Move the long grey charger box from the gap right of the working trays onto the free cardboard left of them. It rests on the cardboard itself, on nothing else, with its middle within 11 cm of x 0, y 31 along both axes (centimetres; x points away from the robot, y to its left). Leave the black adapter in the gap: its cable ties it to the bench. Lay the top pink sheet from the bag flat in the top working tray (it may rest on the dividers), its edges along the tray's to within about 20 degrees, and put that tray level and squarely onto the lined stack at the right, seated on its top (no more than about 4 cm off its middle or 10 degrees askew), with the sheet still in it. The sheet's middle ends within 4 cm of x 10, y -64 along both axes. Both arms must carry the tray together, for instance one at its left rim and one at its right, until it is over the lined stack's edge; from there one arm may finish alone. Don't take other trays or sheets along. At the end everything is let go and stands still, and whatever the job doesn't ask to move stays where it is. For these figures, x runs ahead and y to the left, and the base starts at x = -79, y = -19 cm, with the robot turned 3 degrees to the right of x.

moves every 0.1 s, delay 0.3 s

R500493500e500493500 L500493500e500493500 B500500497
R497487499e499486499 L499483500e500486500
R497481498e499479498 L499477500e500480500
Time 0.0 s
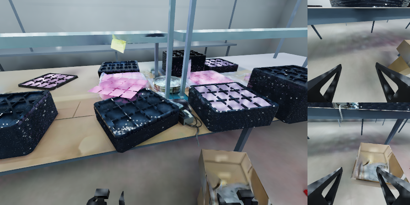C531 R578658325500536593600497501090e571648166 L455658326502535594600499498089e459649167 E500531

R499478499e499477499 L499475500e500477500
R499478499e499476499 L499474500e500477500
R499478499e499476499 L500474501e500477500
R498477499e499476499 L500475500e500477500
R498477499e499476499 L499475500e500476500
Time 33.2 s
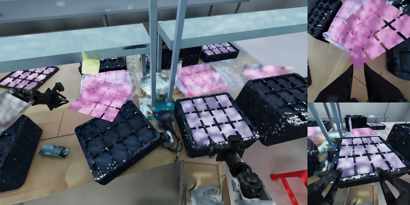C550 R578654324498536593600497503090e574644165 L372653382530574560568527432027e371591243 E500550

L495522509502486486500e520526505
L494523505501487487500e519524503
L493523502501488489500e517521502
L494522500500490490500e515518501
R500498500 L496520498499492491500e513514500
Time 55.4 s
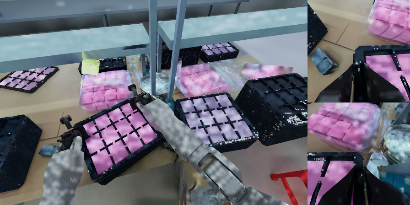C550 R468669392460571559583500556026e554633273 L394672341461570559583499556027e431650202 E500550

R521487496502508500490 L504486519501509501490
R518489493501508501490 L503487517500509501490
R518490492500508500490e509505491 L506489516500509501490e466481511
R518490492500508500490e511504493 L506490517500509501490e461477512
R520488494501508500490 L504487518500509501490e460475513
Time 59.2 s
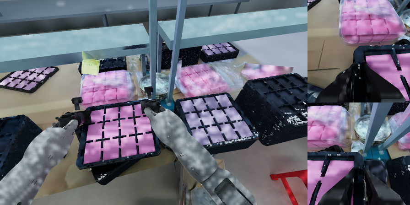C550 R492660380487570570598500519026e563643257 L404663362488571570598499518027e391626218 E500550

R500498500 L500498500 B496481500
R500498500 L500498500 B495481500
R500498500 B495481500
B495481500
B495481500
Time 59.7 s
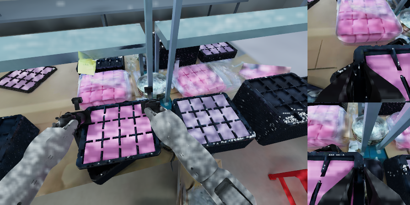C549 R494656382487570570598500518026e564639259 L406659365489571570599499517027e392622221 E500550

R501498500 B495481500
L499498500 B495481500
L500498500 B495481500
B495481500
B496481500
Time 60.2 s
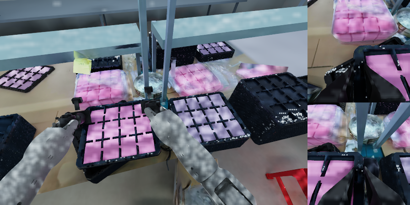C549 R492658381487570570598500518026e562641258 L404661364489571570599499517027e389624219 E500550

B496481500
B496482500
B495482500
B495482500
B495481500
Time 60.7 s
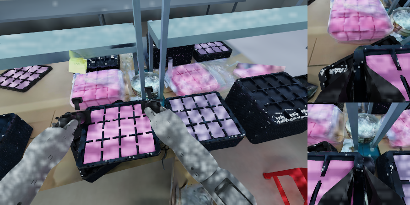C550 R496657382487570570598500519026e566640259 L408660365489571570599499517027e394623221 E500550

B495481500
R499498501 B495481500
B495481500
B496486500
R499498500 B497491500
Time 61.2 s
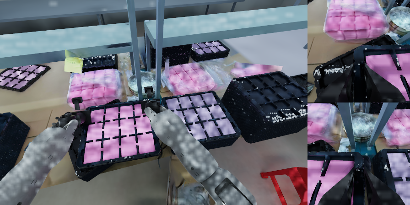C550 R493659383488570570599500517026e561643258 L405662367490571570599499515027e388626223 E500550

B498495500
hold
R500498500 L499498500
R500498500
R499498500
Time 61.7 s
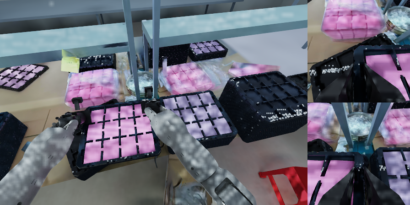C550 R491662379488570570598500518026e561646256 L403665363489571570599499516027e388629219 E500550

R504498500 L504498500
R508498500 L508498500
R517498500 L517498500
R525499501 L525499500e499496506
R535499501 L534500500e501497508
R540499500 L537497501
R546497500e541498497 L543496501
R552499500e548496497 L550497501
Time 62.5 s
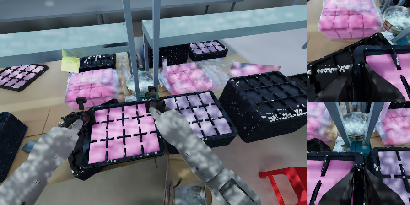C550 R498662380487571570598499518026e566646255 L410666363489571570599499516027e390630220 E500550

R556499501 L553498501e523514513
R556498501 L553497502e523513514
R553497501 L552496501
R553498501e551486497 L552497501
R555498500e556481498 L554498500
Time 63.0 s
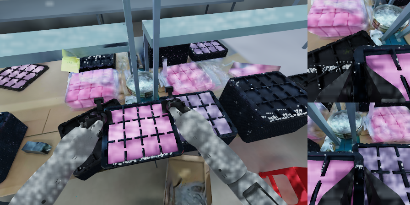C550 R520663380487571570598500518026e585646253 L433665363489571570599499516027e398636225 E500550

R558497501e557479496 L555497501
R558494502 L555496501
R557495502 L555496501
R555497503e546475495 L554496503
R554498504e546472496 L554498504e567521501
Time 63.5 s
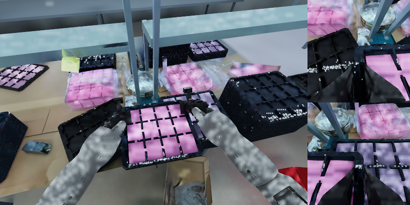C550 R545663379487571569598500518026e607640250 L457666363488571570599500516027e413644230 E500550

R554499510 L553500509e571518504
R552499517 L554501514e568512510
R546500523500503498490 L549502521e559505517
R542499528501503499490e516477516 L544500527e550500523
R536497531502503499490e513476520 L537498529
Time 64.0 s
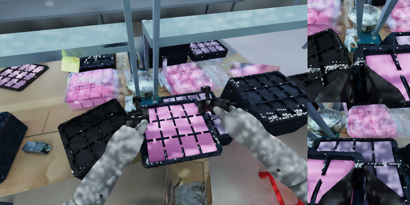C550 R567663381485571569598502520026e625630248 L479665365489570570599500516027e434651234 E500550

R532494533502502499490 L533497529
R530495533 L531497529
R529497532 L530497529e536490523
R529498532 L530498529e538490521
R529499531 L529500528
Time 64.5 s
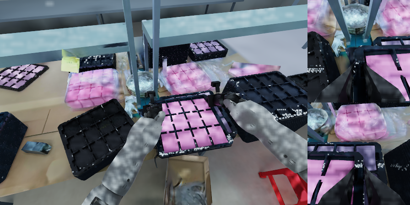C550 R583665393486572569598501518026e631622255 L496667377489571570599500516027e454651244 E500550

R526502528 L528502524
R521503526 L523502523
R513506518e496491513 L515506513
R508508510e498494508 L510508506
R504506506 L504509501e507499497
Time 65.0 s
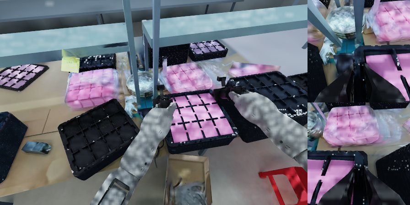C550 R596666406486571569598501518026e630617263 L508669390489571570599500516027e467646255 E500550

R503508503 L505509500e507499496
R502509501 L503508498
R502508501 L504507498
R501505502 L503504499
R502504502 L503503499
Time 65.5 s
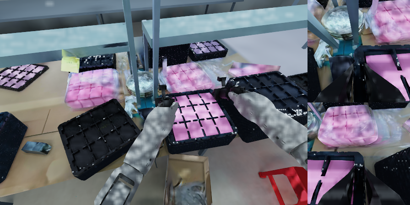C550 R598670409487571569598501518026e628616266 L510673393489570570599500516027e471645257 E500550

R502502502 L503501499
R502501502 L503500499
R501501502 L503499499
R501501502 L503499499
L503500499
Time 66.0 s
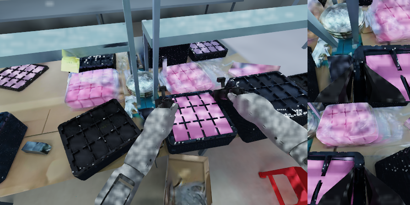C550 R598672409487571569598501518026e628617266 L510675393489571570599500516027e471645257 E500550

R502500501 L502500499
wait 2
R501500502
R501500501
R502499501
R502500501
R502499501
hold
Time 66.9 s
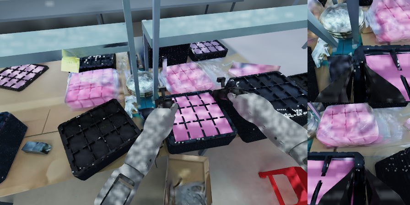C550 R598672409487571569598501518026e628617267 L510675393489570570599500516027e471645257 E500550

L501498500
R502500501501501499514 L501498500500500500514
R502500501 L501498499
R502499501 L500498499
R495499499499498502493 L500499499500500500493
R494498499 L500498499500500499495
R497498500 L499498499
R500491500500500500508 L497490499
R500485500500500500508 L498479500
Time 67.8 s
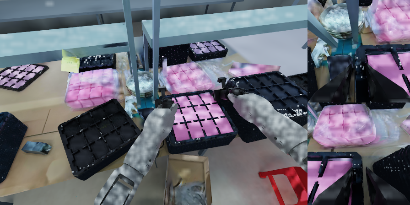C550 R600672410488570570599499517032e628617266 L510675393490570571599499515034e470645257 E500550

R499476498 L495469498
R499467498 L493462497
R497460489504500501508 L481461486505504501512
R496460480506500502508 L471463476508508501512
R493468469507499502513 L462473470508510502515e451514466
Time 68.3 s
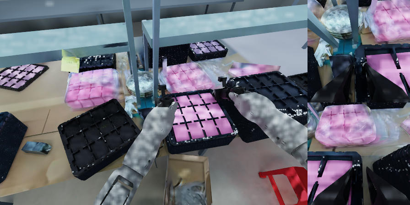C550 R599668409488571570599500517037e630616265 L510669391490571570599499514034e468646255 E500550

R489480463506498502509 L460481470506508502509e451510467
R485487466505498503511 L472485475505506501509
R486488472504498503507 L483484479505506500505
R490489482503498502506 L488487486503504500505
R490491487502498502500 L492490490502503500500
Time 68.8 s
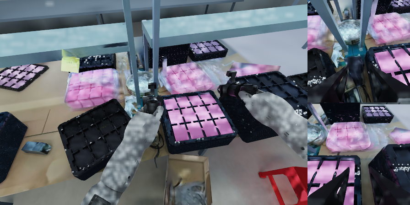C550 R600651400490562578599497515053e639614255 L495655381498562578600500503053e452650245 E500550

R493492493 L497495495e485496499
R493495496 L501497498e491496502
R492499497 L500496501
R492499498 L501494502
R492499498 L501493502
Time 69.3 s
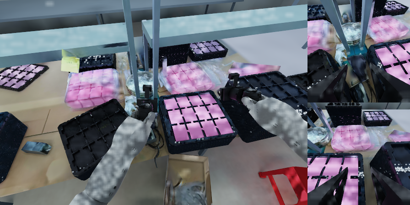C550 R598647393489558581599498515060e644614248 L491651375503560580600500496058e442651240 E500550

R492499498 L502494502
R492498498 L502495502
R492498498 L501495501
R492499498 L501496501
R492499498 L501496501
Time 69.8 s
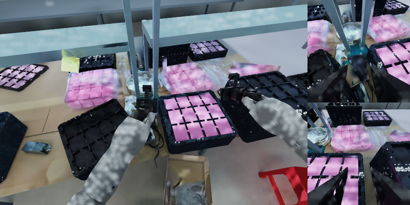C550 R598647393489558581599498515060e644614248 L490651375502560580600501496058e440651240 E500550

R492498498 L502496501
R492498498 L501496501
R492499498 L501496501
R492499498 L501496501
R492499498 L502496501
R493498499 L501497500
R496498499 L501497500
R497498499 L501498500
R498498499 L501498500
R498498500 L501498500
R498499500 L501498500
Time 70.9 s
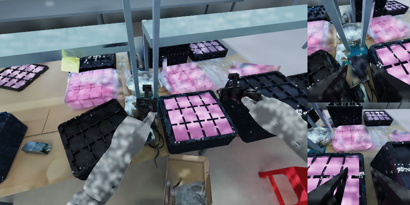C550 R597647393488558581599498516060e644614248 L490651375502559580600501497058e440650240 E500550

R498499500 L501498500
R498498500 L501498500
R498498500 L501498500
R499498500
R500498500
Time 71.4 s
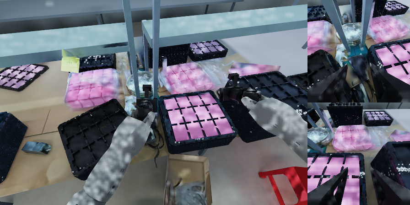C550 R597647393488558581599499516060e644614248 L490651375502559580600501497058e440651240 E500550

R499498500
hold
hold
hold
R500498500
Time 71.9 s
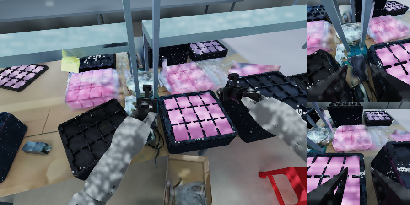C550 R597647393488558581599499516060e644614248 L490651375502559581600501497058e440651240 E500550

R500498500
hold
hold
L500498500
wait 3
R500498500 L500498500
done
